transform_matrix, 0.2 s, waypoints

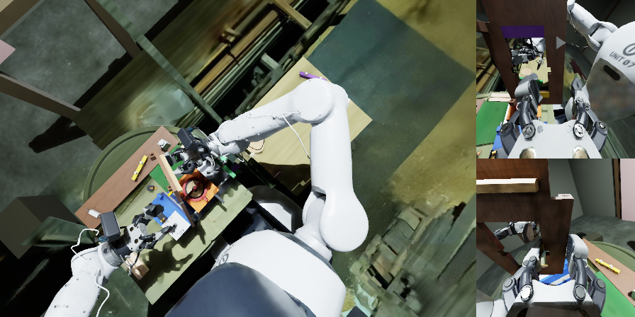R 421 -31 399, 31 92 23, 89 -19 -42, 45. L 317 62 440, -20 -98 0, -89 18 42, 60. Camera 231 -151 1132, 7 -8 -99, -73 -68 0
right matrix: 0.344 0.886 0.310 0.421 -0.339 -0.191 0.921 -0.031 0.876 -0.422 0.234 0.399; gripper: 0.045
left matrix: 0.413 -0.889 -0.197 0.317 -0.086 0.177 -0.980 0.062 0.907 0.422 -0.003 0.440; gripper: 0.060

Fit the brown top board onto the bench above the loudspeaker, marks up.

right matrix: 0.343 0.887 0.309 0.421 -0.339 -0.190 0.921 -0.031 0.876 -0.421 0.236 0.399; gripper: 0.000
left matrix: 0.410 -0.888 -0.211 0.314 -0.094 0.189 -0.977 0.042 0.907 0.420 -0.006 0.445
